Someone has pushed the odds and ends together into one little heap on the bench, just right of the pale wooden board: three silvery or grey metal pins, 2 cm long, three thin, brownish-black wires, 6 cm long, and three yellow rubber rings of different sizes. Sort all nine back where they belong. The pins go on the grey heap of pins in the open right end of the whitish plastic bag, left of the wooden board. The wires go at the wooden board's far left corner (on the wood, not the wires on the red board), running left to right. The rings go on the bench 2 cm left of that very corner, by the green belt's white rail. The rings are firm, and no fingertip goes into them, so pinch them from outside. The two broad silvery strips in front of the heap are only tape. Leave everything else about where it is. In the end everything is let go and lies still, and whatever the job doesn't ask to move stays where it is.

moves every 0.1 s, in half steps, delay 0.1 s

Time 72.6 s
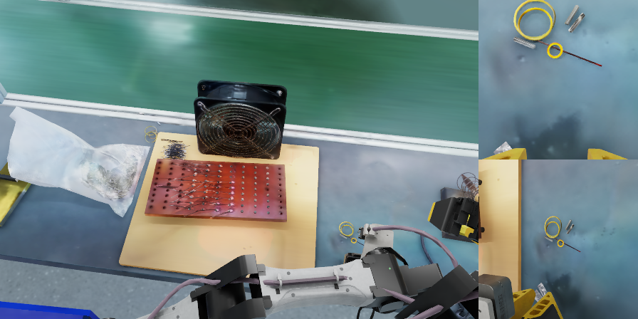C556 R598689340460575553584553489094 L567730336507579561599504485027

L495498545514492498500
L493502543512492501500
L495502541512494501500
L497502541512494501500
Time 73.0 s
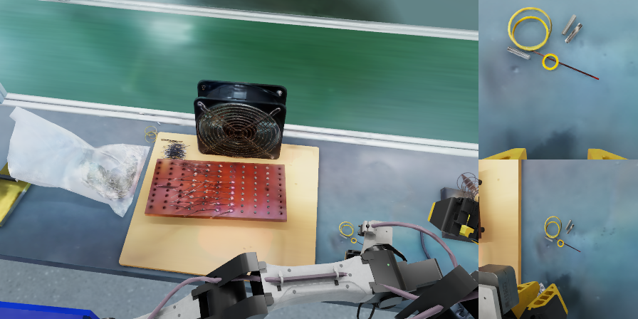C556 R598689340460575553584553489094 L567731338507579561599502486027

L497500539512496501500
L494498535512496501500
L493494529512496501500
L489494526512496503500
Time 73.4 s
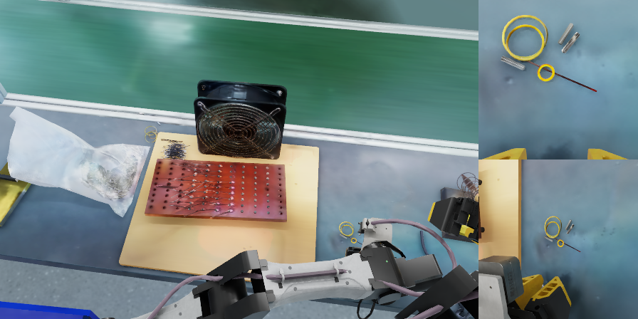C556 R598689340460575553584553489094 L568732340508578562599501486027

L487494524510494503500
L487496524511494505500
L487496524511494505500
L487496522511494505500
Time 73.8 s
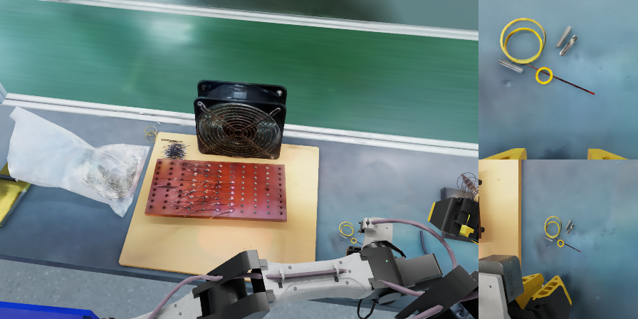C556 R598689340460575553584553489094 L568732341507577563599501486027

L490498517508496503500
L493500509504498501500
L496502502
hold
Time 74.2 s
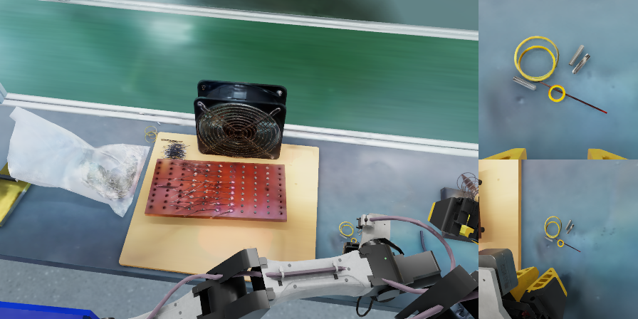C556 R598689340460575553584553489094 L567731343505575566599503488027

hold
hold
L504510516500500498494
L508516533501500496494
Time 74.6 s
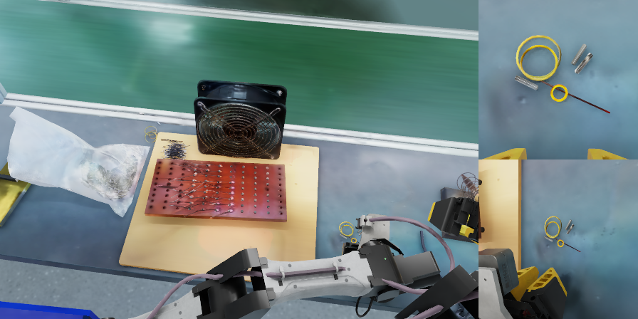C556 R598689340460575553584553489094 L567732344506575566599502488025

L508526549501502496500
L504536552500504498500
L501538540
L501540522497506506500
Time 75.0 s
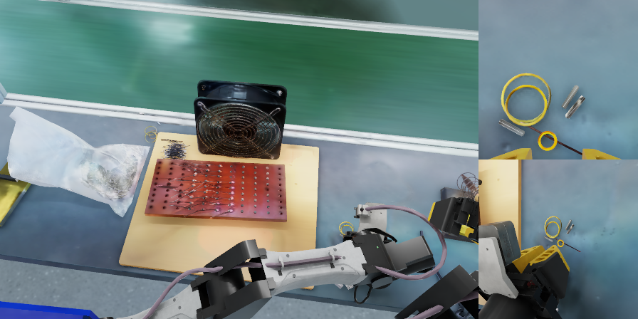C556 R598689340460575553584553489094 L568734353509573568599498490022

L503540508495506507500
L506532497495506505500
L503530494494504503500
L503524494494504503500
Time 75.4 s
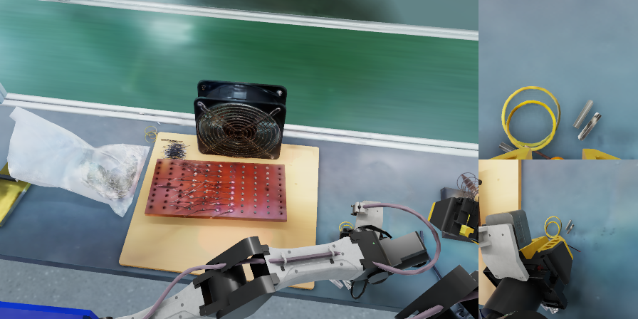C556 R598689340460575553584553489094 L568738355508573568599500489022

L501526494494504503500
L501524494494502503500
L501528494495502505500
L501530492493502505500
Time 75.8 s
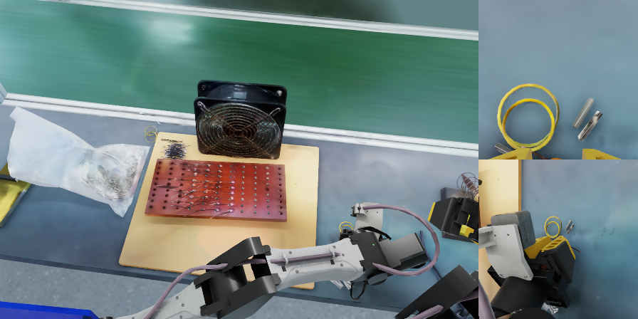C556 R598689340460575553584553489094 L568741355507573568599502488022

L501526494494502503500
L505514495
L507510495
L505512493494502501500
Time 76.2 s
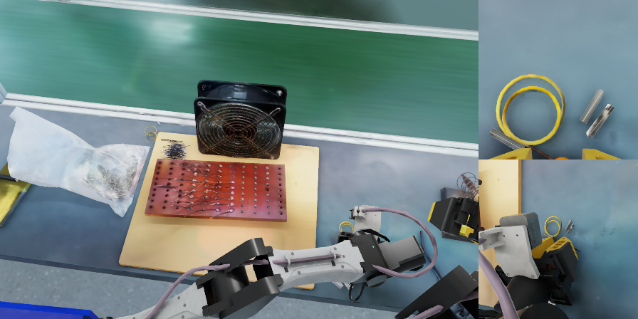C556 R598689340460575553584553489094 L567743355506573568599503488022

L503512494494502501500
L505510493494502501500
L505510493494502501500
L505510493
L505510493
L505510493
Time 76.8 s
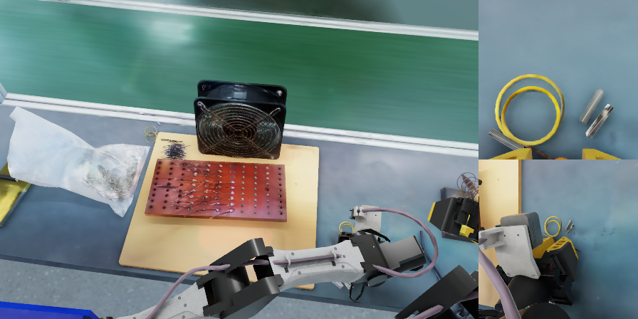C556 R598689340460575553584553489094 L567743355505574567599504488022

L503510494
L503508494
L501508494
L501506496
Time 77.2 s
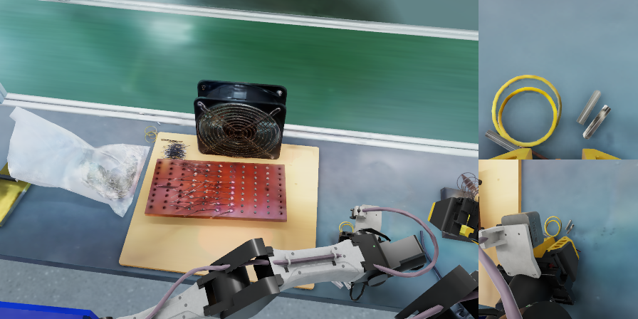C556 R598689340460575553584553489094 L568743355505574567599503488022

L500506496
L500506496
L500506496
L500506496
L500506496
L498506498
L498506498
L498506498
L500506498
L500506498498500500494
L500506498498500500494
L498506498500500500490
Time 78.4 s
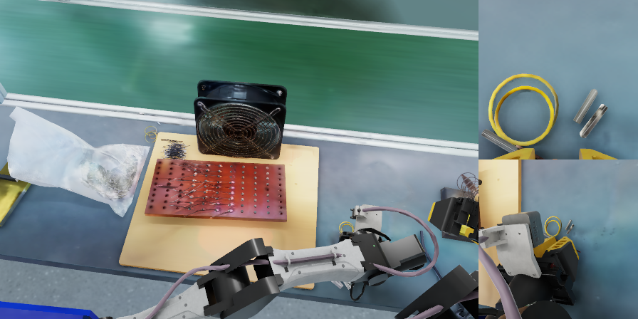C556 R598689340460575553584553489094 L568743355506575566599502488017

L496504500500500502491
L492506501500500504493
L494504501500500504495
L494504499500500502495
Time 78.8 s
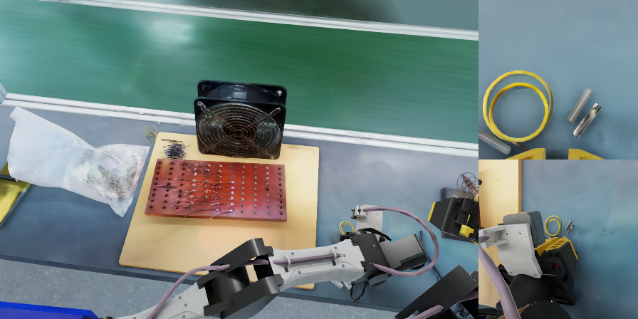C556 R598689340460575553584553489094 L569743355507575566599501488009

L494504501500500502495
L496494500502500500504
L498482500
L500456502503500494500
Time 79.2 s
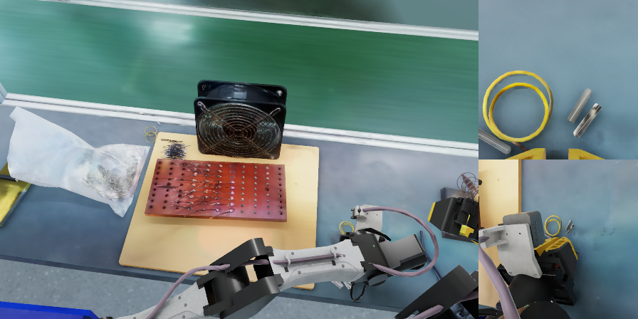C556 R598689340460575553584553489094 L569743355507575566599501488009

L504428503505500489500
L508398503506500483500
L515368506509500475500
L514356500511500476500
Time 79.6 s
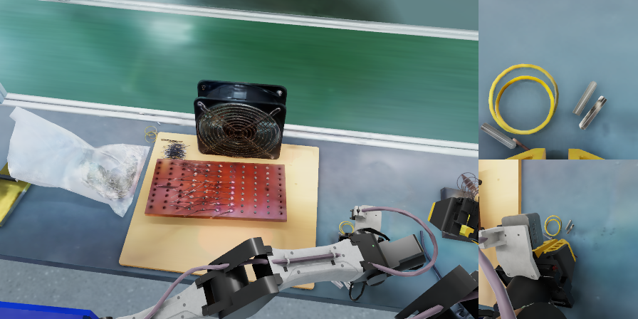C556 R598689340460575553584553489094 L567743353507577564599502487009

L517358504513498476500
L514354502515496476500
L512360486514496482500
L511362476514496484500
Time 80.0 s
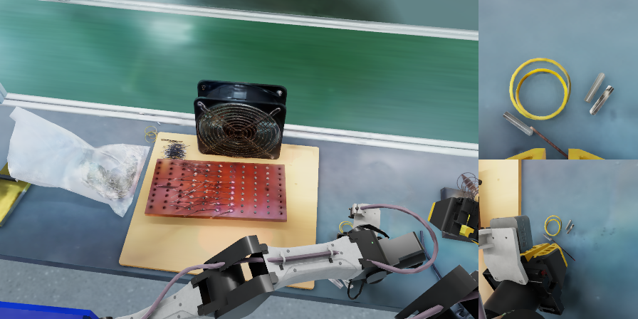C556 R598689340460575553584553489094 L564739351504579562599506486009

L521360473515496478500
L525368487517496474500
L522370495517494474500
L518368500517494476500
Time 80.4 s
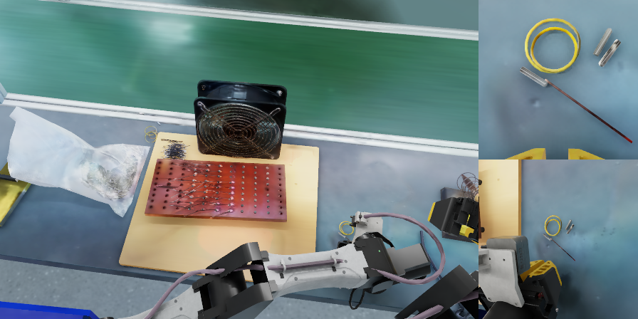C556 R598689340460575553584553489094 L563738345501580560598510485009

L522366499519494473500
L524370497519496473500
L522372497519496473500
L522372499519494473500
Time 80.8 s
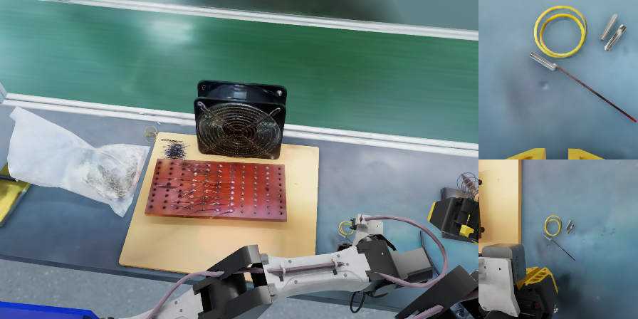C556 R598689340460575553584553489094 L562737342498580559598513485009

L523370503519494473500
L527372509519494472500
L526384511521496471500
L526392513519496473500
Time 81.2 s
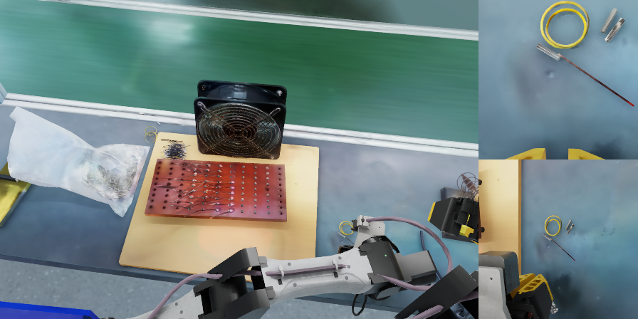C556 R598689340460575553584553489094 L562733341498581559598513485009

L522396513519496475500
L522396513519496475500
L524396513519496473500
L518404514517496478500
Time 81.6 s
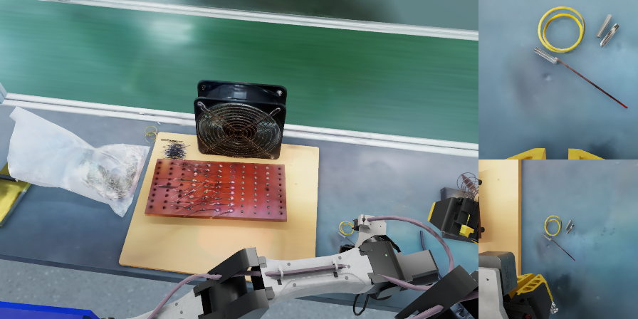C556 R598689340460575553584553489094 L563731341500580561598511486009

L514416512516496480500
L507444511510498487500
L503480506505498495500
L498506502
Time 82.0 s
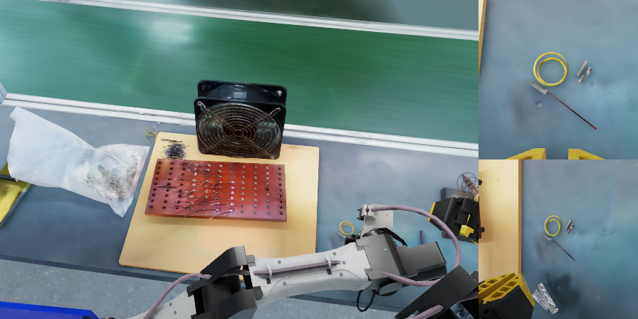C556 R598689340460575553584553489094 L565718343507575566599502488009

L498516498
L498518498
L498518498
L498518498
L498518498
L500518498
L500516498
L500516498
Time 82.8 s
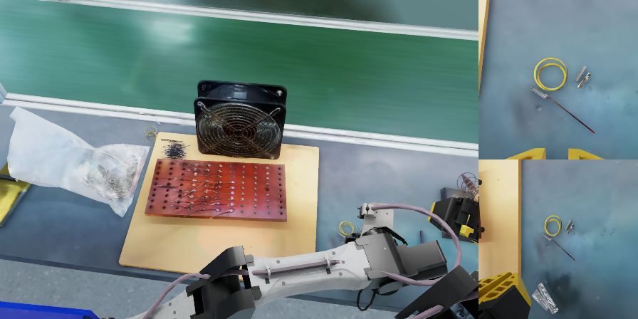C556 R598689340460575553584553489094 L565718343506574566599502488009

L502512498
L502506500
hold
hold
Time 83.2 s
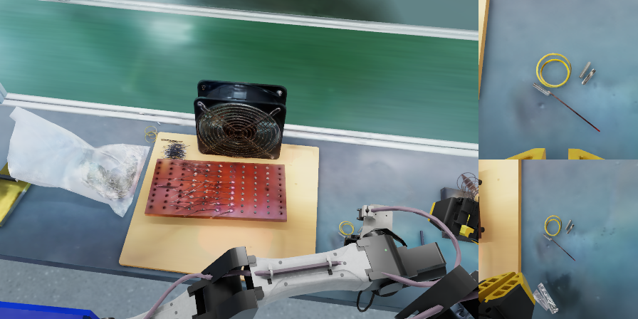C556 R598689340460575553584553489094 L564720343505575566599504488009

hold
L492500503
L481500508
L465500514
L456478520
L453452526501502494500
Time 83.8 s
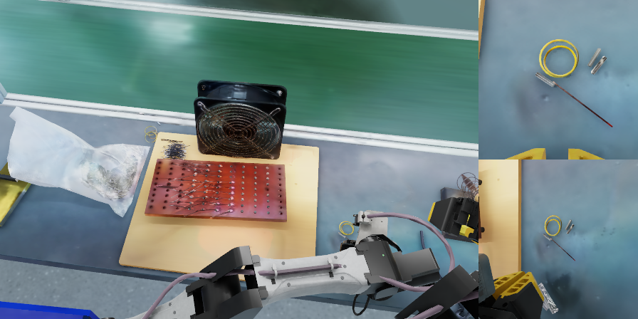C556 R598689340460575553584553489094 L562727342503576565599506487009

L448446533501502494500
L440454536
L436466534
L430472535
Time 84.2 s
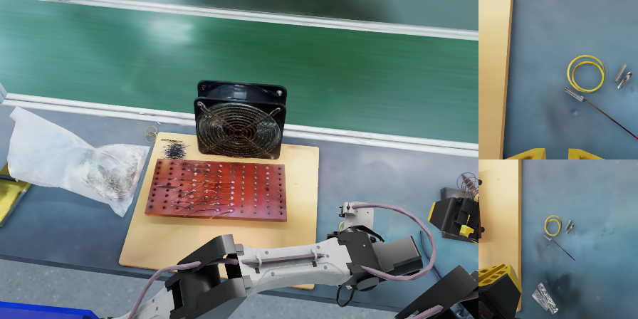C556 R598689340460575553584553489094 L555723347505575566599504488009

L426472535
L420470538500504498500
L416470539
L410472539500506500500
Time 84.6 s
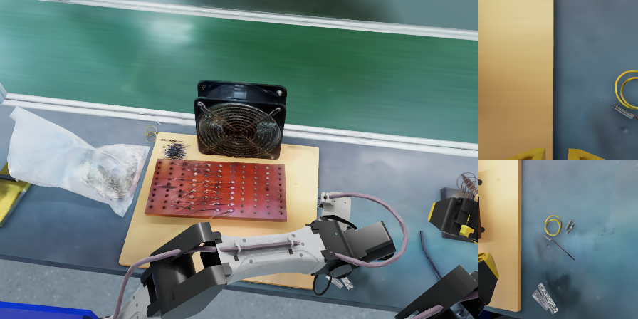C556 R598689340460575553584553489094 L544723353506575566599503488009

L408474542500506502500
L431478529500506502500
L431480527500508502500
L425482529500508500500
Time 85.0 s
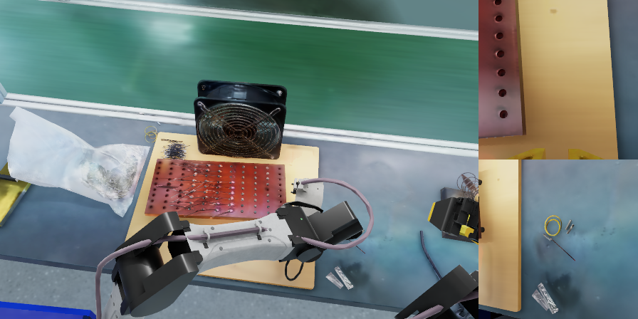C556 R598689340460575553584553489094 L533721359506575566599503487009

L425482527498506500500
L422480534
L419482532500506500500
L411486533500508500500
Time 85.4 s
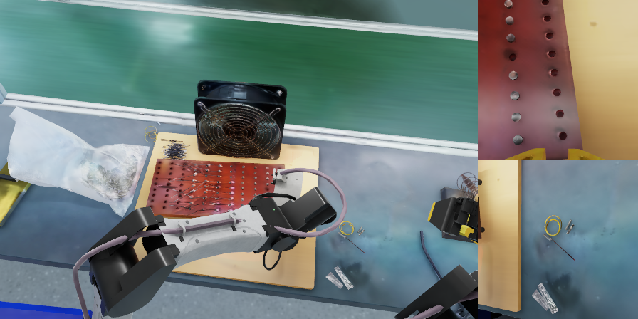C556 R598689340460575553584553489094 L522721364507575565599503487009

L436486522500508502500
L436486520500508502500
L430490523500508500500
L413490529500508500500
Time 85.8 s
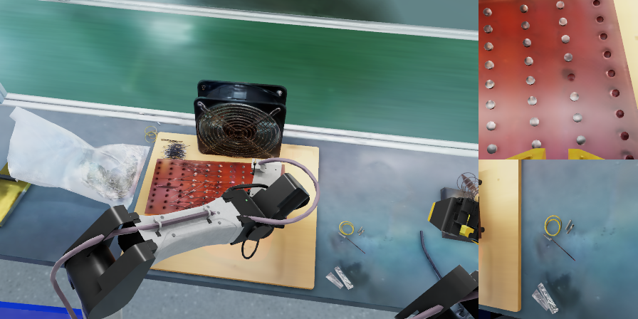C556 R598689340460575553584553489094 L512720369507576565599503486009

L429488525500506500500
L434488520500510500500
L430492523500510500500
L417492526500510500500
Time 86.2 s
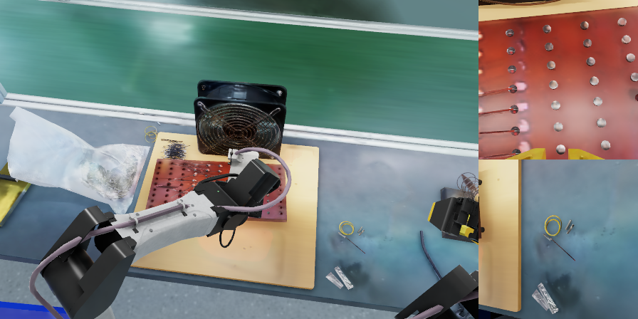C556 R598689340460575553584553489094 L500720375508576565599503486009

L438490518500508500500
L441492513500510500500
L436492518500510498500
L424492523500510498500
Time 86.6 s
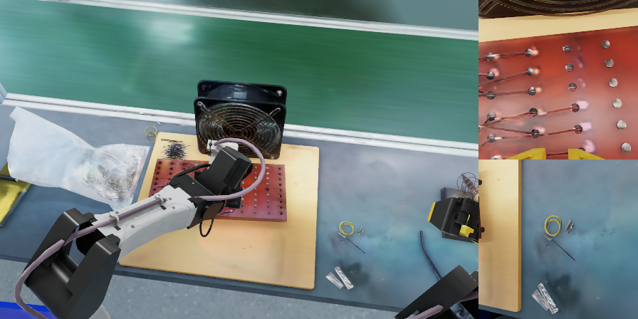C556 R598689340460575553584553489094 L490720380508576564599503485009

L421490526502510500500
L424492523502512500500
L430494519500512500500
L428494521500512498500
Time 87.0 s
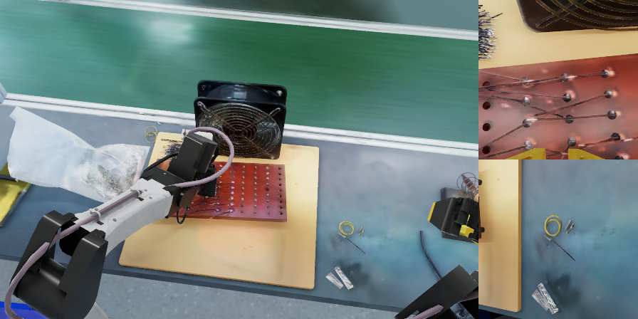C556 R598689340460575553584553489094 L476720387507577564599503486009

L428492523502514498500
L432490524504514498500
L439494530504514498500
L442500535502514498500
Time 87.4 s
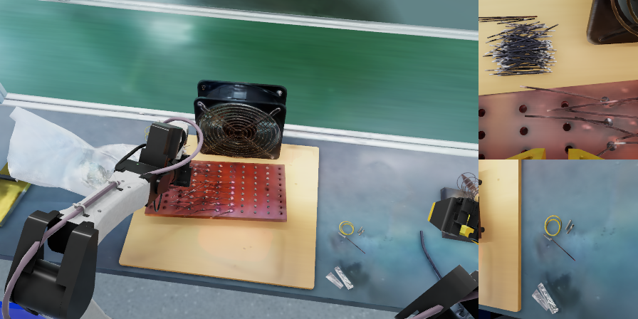C556 R598689340460575553584553489094 L463719392508577564599502485009

L441504546502514498500
L462500537504512498500
L471496546506514497500
L471498558506512497500
